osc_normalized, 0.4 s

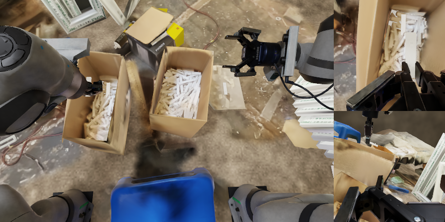R 490 -214 400, 7 100 3, 90 -8 42, 88. L 376 220 358, 24 6 -97, 6 -100 -5, 14. Camera 127 -17 907, 31 -2 -95, -3 -100 1

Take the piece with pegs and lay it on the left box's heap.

[-0.008, -0.001, 0.005, 0.004, 0.000, 0.004, -1.00, 0.003, -0.001, -0.323, 0.038, -0.024, -0.020, 1.00]
